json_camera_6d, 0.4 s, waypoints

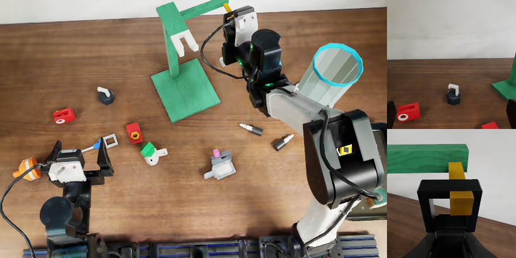R 90 -260 825, -36 -76 54, 93 -36 11, 18. L -255 35 728, -8 -90 42, 100 -7 3, 94. Camera 890, -1 -36 -93
{"right": {"position": [0.090, -0.260, 0.825], "rotation": [-0.105, -0.540, -0.835, 0.928, -0.356, 0.113], "gripper": 0.018}, "left": {"position": [-0.255, 0.035, 0.728], "rotation": [0.001, -0.421, -0.907, 0.997, -0.073, 0.035], "gripper": 0.094}}

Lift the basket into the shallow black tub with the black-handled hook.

{"right": {"position": [0.086, -0.252, 0.824], "rotation": [-0.106, -0.549, -0.829, 0.925, -0.361, 0.121], "gripper": 0.000}, "left": {"position": [-0.255, 0.035, 0.728], "rotation": [0.004, -0.420, -0.908, 0.997, -0.072, 0.037], "gripper": 0.094}}
